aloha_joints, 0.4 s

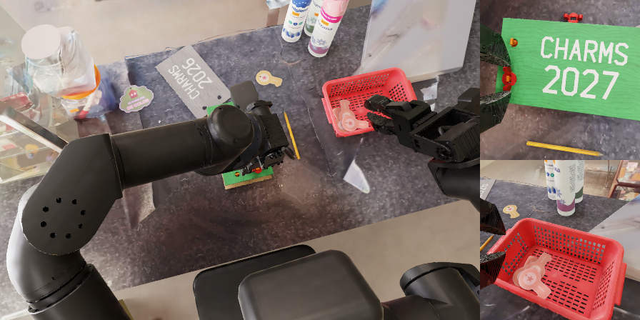R joints 25 -56 -33 -143 -156 -12 -71, 412 -319 144, 61 20 -77, -73 -25 -64, 23. L joints -124 14 -120 -107 -158 3 63, 355 -39 95, 0 1 -100, 11 -99 -1, 33. Camera 166 54 931, 25 -6 -97, -25 -97 0
[-2.171, 0.238, -2.102, -1.874, -2.758, 0.055, 1.093, 0.35, 0.439, -0.983, -0.574, -2.494, -2.730, -0.208, -1.246, 0.25]

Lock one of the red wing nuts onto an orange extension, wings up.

[-2.181, 0.236, -2.066, -1.960, -2.589, -0.310, 1.070, 0.24, 0.439, -0.983, -0.574, -2.494, -2.730, -0.208, -1.246, 0.25]
